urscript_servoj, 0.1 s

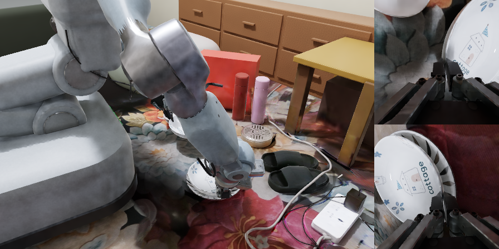R joints -68 23 -18 77 107 -30 -8, 248 -370 40, 18 44 -88, -38 -79 -48, 4. L joints 63 -51 23 -107 -110 0 -46, 285 37 97, 30 -37 -88, 51 -72 47, 4. Camera -196 -949 758, 42 74 -53, 87 -49 0
servoj([-1.1789, 0.4080, -0.3194, 1.3520, 1.8724, -0.5184, -0.1354]) # right
rq_move(246) # right
servoj([1.1074, -0.8942, 0.3981, -1.8615, -1.9275, -0.0068, -0.8011]) # left
rq_move(245) # left

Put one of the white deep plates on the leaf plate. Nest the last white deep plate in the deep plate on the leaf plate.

servoj([-1.1775, 0.4085, -0.3204, 1.3491, 1.8714, -0.5191, -0.1340]) # right
rq_move(255) # right
servoj([1.1069, -0.8965, 0.3987, -1.8617, -1.9280, -0.0062, -0.8000]) # left
rq_move(255) # left
